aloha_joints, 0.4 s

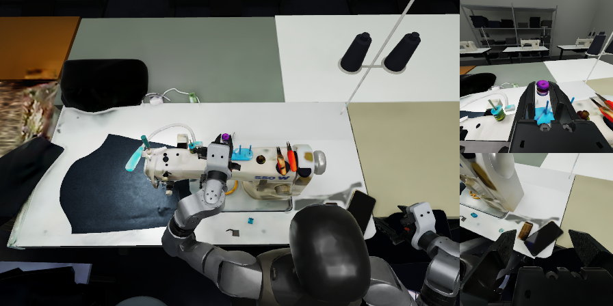R joints 27 -41 -71 -45 32 70 69, 162 -278 184, 72 32 -61, 37 -93 -5, 82. L joints -39 56 26 -39 -108 66 54, 324 171 328, 98 -15 -10, -16 -99 -1, 19. Camera -24 157 937, 45 0 -90, 0 -100 0
[-0.681, 0.971, 0.448, -0.682, -1.892, 1.152, 0.950, 0.23, 0.469, -0.707, -1.232, -0.782, 0.556, 1.220, 1.203, 1.00]

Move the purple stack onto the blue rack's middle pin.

[-0.639, 0.933, 0.397, -0.748, -1.830, 1.100, 0.944, 0.09, 0.469, -0.707, -1.232, -0.782, 0.556, 1.220, 1.203, 1.00]
